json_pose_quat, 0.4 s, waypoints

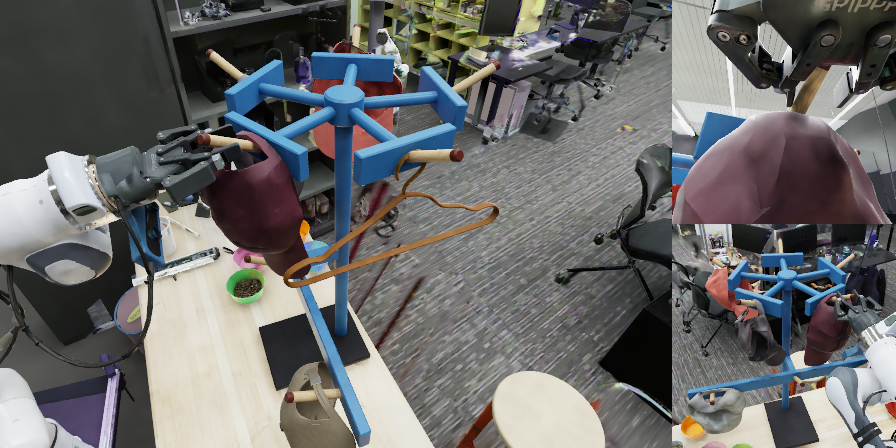R 569 -72 753, 98 5 18, 6 -100 -1, 48. Camera 552 -579 1039, 23 71 -67, 95 -31 0
{"arm": {"position": [0.569, -0.072, 0.753], "rotation": [0.026, -0.640, -0.013, -0.768], "gripper": 0.048}}

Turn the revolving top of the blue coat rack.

{"arm": {"position": [0.608, -0.116, 0.750], "rotation": [0.043, -0.620, -0.033, -0.783]}}
